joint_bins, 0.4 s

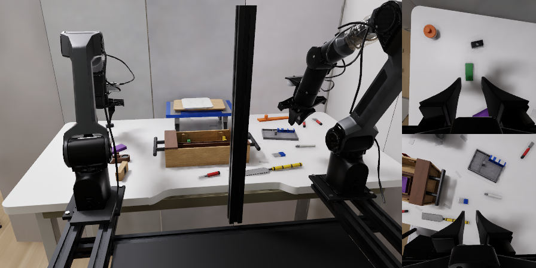R joints 8 67 -33 1 40 -8, 229 -270 132, 32 8 -94, 26 -97 0, 22. L joints 8 125 -92 1 45 -3, 481 377 67, 26 6 -96, 17 -98 -1, 42. Camera -617 126 475, 91 -10 -40, -11 -99 0

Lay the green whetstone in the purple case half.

128 128 128 128 128 128 57 128 128 128 128 128 128 109
